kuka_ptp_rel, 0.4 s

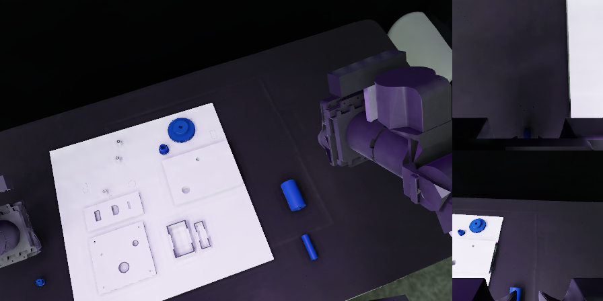R joints 0 72 73 -41 0 0, 340 -248 230, 76 1 -65, 0 -100 -1, 28. L joints 9 116 84 -32 5 11, 435 312 22, 43 -3 -90, -6 -100 0, 25. Camera 157 10 761, 39 -16 -91, -40 -92 -1

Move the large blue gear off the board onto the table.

L: PTP_REL {A1 -2.40, A2 -2.04, A3 3.50, A4 -3.90, A5 -0.07, A6 -1.54}
